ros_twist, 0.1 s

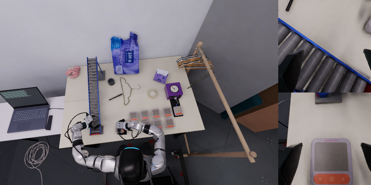R 243 147 60, -5 76 -65, 100 6 -1, 82. L 288 312 104, 48 -59 -65, -77 -64 1, 82. Camera 57 -45 1145, 42 3 -91, 4 -100 -2

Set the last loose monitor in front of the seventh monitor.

right_twist: {linear: {x: 0.006, y: 0.019, z: -0.084}, angular: {x: 0.00, y: 0.00, z: 0.00}}
right_gripper: {position: 0.083}
left_twist: {linear: {x: -0.004, y: 0.001, z: 0.001}, angular: {x: -0.03, y: 0.00, z: -0.01}}
left_gripper: {position: 0.083}
